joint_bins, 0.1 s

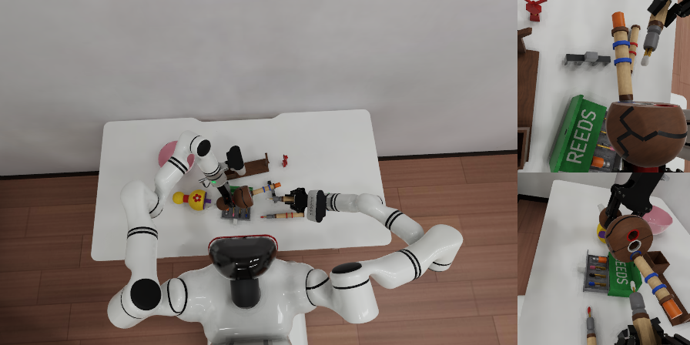R joints 17 60 -138 -99 -61 -30 86, 290 -156 156, 26 65 -72, 96 -9 26, 21. L joints -70 -100 120 47 -86 -93 39, 297 54 156, -31 -21 -93, -93 -15 34, 30. Camera 42 -31 1300, 30 -2 -95, -6 -100 0

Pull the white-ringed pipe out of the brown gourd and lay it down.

123 134 129 138 134 127 127 0 128 128 128 128 128 128 128 0
